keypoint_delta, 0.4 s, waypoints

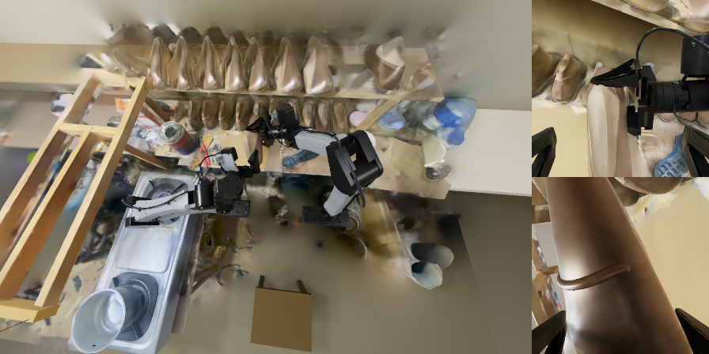R -82 581 394, -91 38 19, 36 92 -13, 80. L -102 501 259, 23 17 96, 93 -33 -17, 97. Camera 718, -4 95 31, 100 4 0

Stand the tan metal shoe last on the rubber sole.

R508474507516520513477449514 L499516505507502497497500501
